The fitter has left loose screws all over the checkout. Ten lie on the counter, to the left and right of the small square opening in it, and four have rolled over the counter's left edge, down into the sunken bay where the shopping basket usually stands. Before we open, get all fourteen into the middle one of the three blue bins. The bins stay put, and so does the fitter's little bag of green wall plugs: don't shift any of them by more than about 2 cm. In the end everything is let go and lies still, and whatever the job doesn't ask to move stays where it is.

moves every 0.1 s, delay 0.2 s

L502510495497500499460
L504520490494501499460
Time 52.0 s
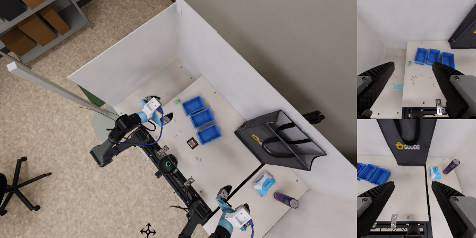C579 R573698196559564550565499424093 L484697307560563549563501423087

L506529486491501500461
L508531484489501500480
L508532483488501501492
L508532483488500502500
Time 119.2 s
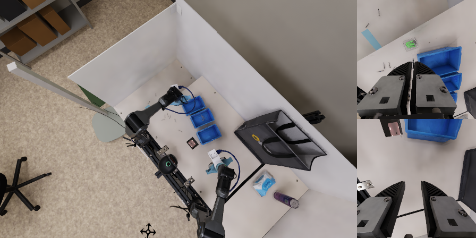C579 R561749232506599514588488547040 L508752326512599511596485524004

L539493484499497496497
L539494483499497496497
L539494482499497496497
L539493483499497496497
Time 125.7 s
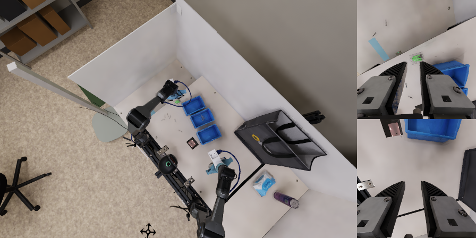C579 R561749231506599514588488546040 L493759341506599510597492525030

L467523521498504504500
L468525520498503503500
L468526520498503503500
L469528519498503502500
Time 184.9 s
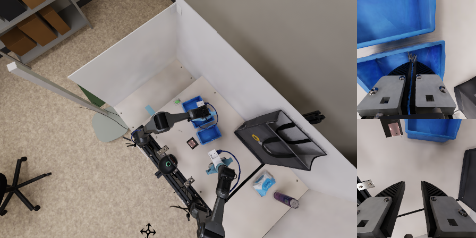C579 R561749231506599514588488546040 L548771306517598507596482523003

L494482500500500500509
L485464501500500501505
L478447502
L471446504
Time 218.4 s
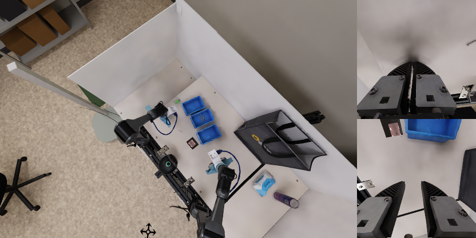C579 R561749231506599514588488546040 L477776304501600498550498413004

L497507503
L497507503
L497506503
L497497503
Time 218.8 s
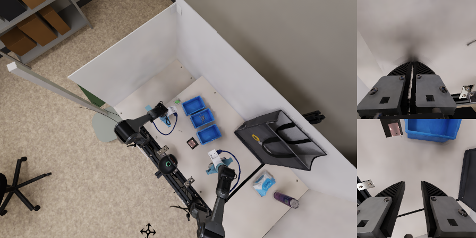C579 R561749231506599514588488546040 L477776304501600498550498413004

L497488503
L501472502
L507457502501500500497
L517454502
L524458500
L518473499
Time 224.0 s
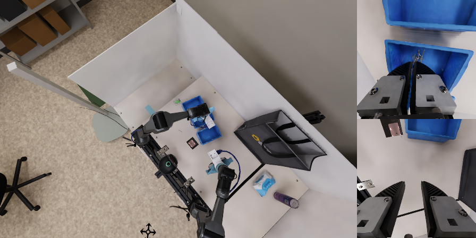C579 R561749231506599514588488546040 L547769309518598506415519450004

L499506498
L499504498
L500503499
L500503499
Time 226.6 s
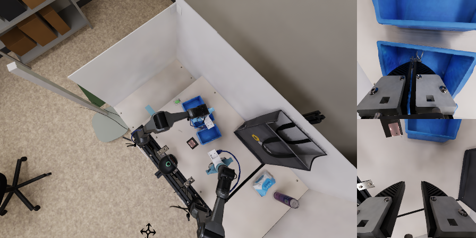C579 R561749231506599514588488546040 L546772308518598505415518451004

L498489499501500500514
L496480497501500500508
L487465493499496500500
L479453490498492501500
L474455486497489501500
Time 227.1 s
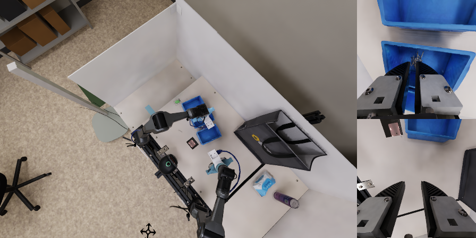C579 R561749231506599514588488546040 L545767308519598506415519451011

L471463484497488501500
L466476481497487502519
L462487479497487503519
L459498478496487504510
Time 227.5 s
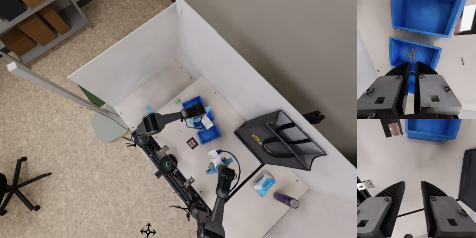C579 R561749231506599514588488546040 L535752302518598505423518439024

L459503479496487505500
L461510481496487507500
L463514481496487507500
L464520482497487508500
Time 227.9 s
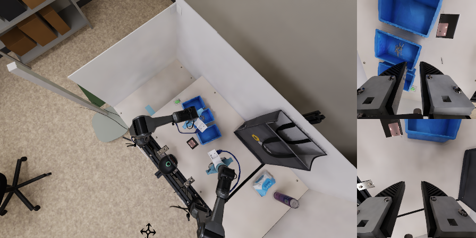C579 R561749231506599514588488546040 L524753296514599503430512429029

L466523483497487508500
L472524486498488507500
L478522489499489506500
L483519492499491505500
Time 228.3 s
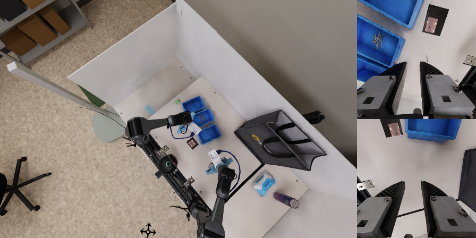C579 R561749231506599514588488546040 L512760289504600500440502420029

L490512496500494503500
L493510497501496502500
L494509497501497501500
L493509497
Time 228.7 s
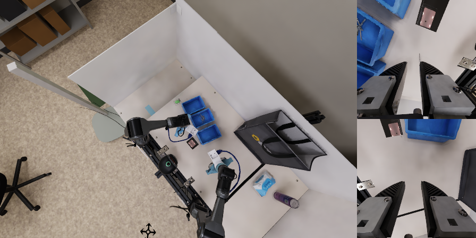C579 R561749231506599514588488546040 L507765287500600499446499416029

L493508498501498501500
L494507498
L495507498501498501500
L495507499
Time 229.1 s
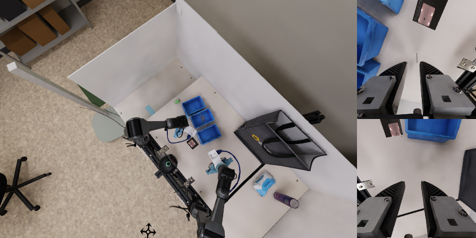C579 R561749231506599514588488546040 L504768286499600499448498414029

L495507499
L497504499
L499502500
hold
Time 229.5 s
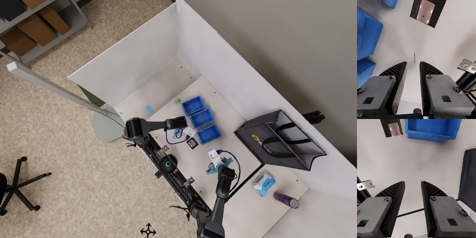C579 R561749231506599514588488546040 L503770285498600499449498414029

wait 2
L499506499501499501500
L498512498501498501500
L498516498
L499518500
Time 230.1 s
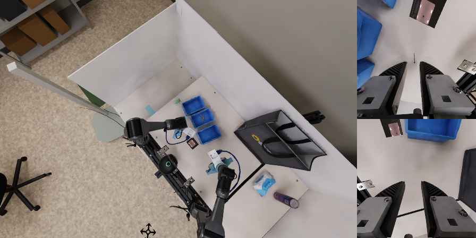C579 R561749231506599514588488546040 L503771285499600499450499413029

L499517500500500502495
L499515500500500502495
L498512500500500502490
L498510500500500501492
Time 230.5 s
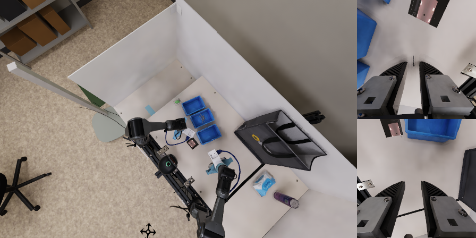C579 R561749231506599514588488546040 L503776284499600500451499413023

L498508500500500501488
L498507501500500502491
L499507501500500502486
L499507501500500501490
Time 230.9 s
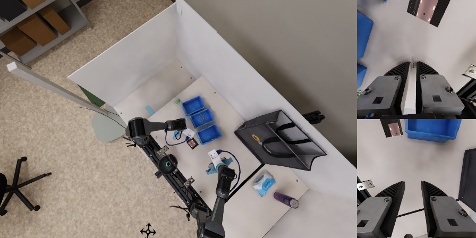C579 R561749231506599514588488546040 L503776284499600499451499413010

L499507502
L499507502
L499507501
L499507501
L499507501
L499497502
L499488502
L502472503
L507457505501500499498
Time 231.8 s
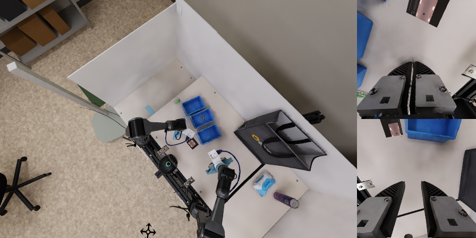C579 R561749231506599514588488546040 L503776284499600499451499413003

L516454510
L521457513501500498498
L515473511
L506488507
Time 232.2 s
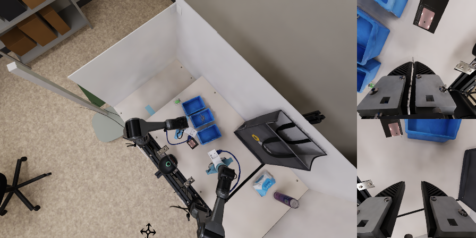C579 R561749231506599514588488546040 L508762285502600500451501413003

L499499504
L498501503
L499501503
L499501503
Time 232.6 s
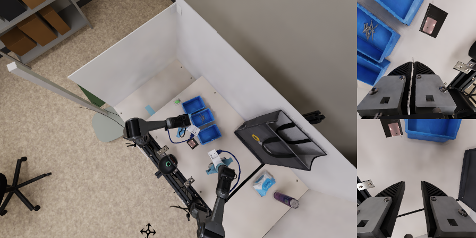C579 R561749231506599514588488546040 L510759287503600500451502413003

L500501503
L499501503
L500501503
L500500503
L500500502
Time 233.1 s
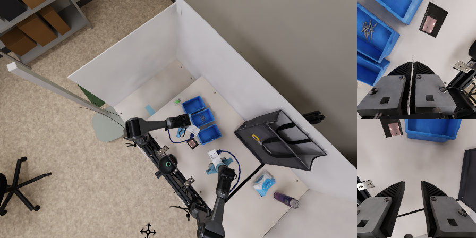C579 R561749231506599514588488546040 L510759287502600500451501413003

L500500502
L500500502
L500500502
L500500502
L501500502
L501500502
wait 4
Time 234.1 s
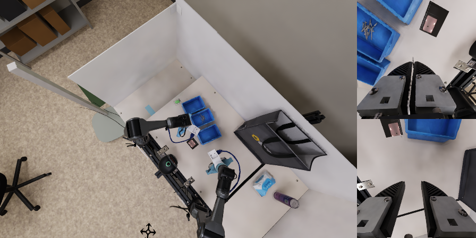C579 R561749231506599514588488546040 L510759287502600500450501413003

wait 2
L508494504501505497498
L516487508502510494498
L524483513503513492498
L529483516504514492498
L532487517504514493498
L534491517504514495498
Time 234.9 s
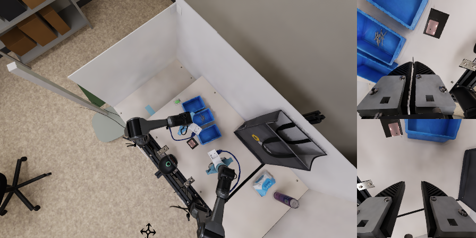C579 R561749231506599514588488546040 L517755291509600502441507420003

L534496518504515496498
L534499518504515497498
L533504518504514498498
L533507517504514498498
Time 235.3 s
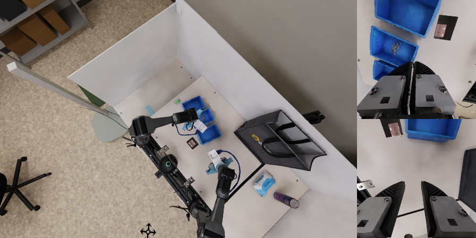C579 R561749231506599514588488546040 L528753297514599504429513431003

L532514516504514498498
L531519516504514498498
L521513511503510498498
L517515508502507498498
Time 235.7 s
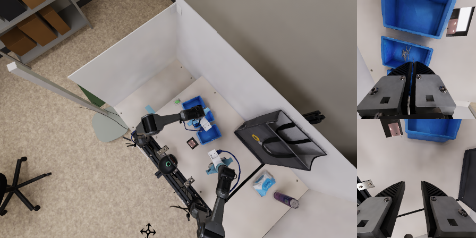C579 R561749231506599514588488546040 L538759303514599505418515445003

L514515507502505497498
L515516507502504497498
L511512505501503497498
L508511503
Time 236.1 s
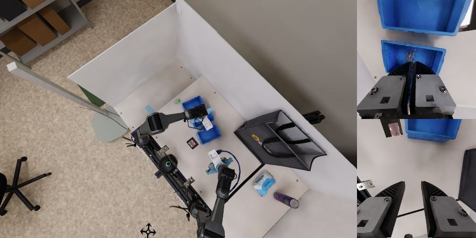C579 R561749231506599514588488546040 L542764305516599506415516451003

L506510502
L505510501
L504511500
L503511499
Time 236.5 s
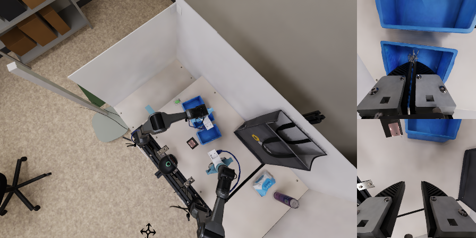C579 R561749231506599514588488546040 L544766306517598506414518452003

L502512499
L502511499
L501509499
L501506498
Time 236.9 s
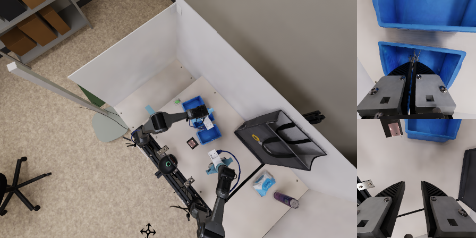C579 R561749231506599514588488546040 L545769307517598506414518452003

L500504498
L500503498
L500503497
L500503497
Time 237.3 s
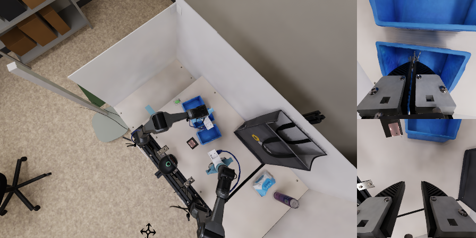C579 R561749231506599514588488546040 L545770307517598506414518452003

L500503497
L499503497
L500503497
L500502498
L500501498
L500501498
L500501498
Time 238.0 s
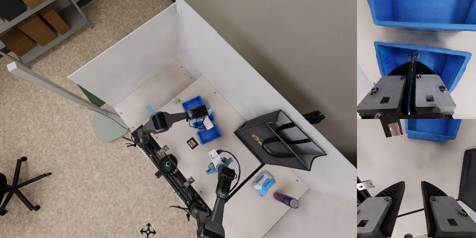C579 R561749231506599514588488546040 L545771307517598506414518452003

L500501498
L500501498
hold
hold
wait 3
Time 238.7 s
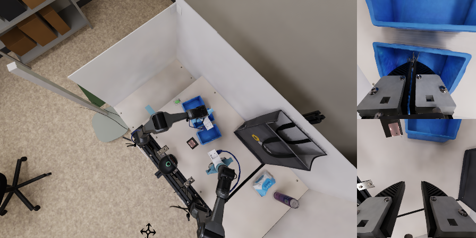C579 R561749231506599514588488546040 L545771306517598506414518452003

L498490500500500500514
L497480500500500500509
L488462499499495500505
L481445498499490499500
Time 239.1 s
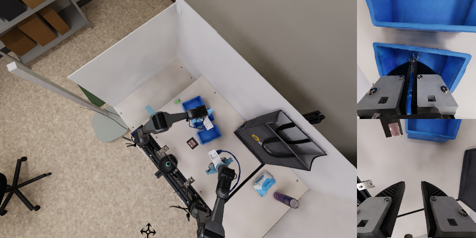C579 R561749231506599514588488546040 L544769306517598505414518451012

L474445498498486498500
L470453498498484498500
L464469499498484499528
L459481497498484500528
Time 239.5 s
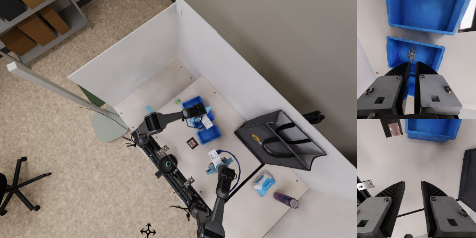C579 R561749231506599514588488546040 L537753306519598506422519440018

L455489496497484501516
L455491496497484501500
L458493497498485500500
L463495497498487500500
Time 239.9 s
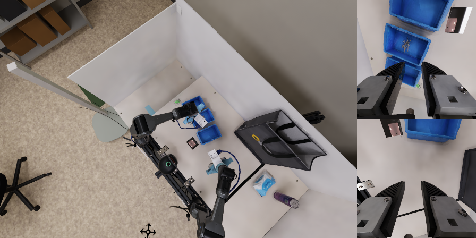C579 R561749231506599514588488546040 L523749304518598507433517427039

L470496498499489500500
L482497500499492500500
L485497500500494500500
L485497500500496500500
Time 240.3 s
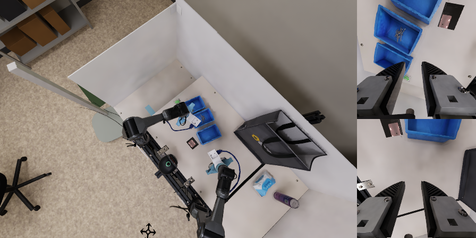C579 R561749231506599514588488546040 L514748304517598507442516420039

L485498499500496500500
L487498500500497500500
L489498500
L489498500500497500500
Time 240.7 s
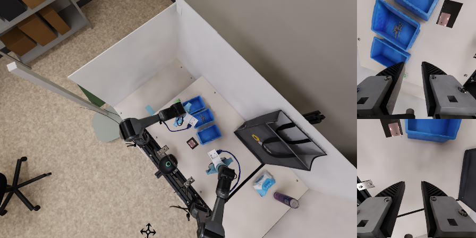C579 R561749231506599514588488546040 L510747303517598507444516419039

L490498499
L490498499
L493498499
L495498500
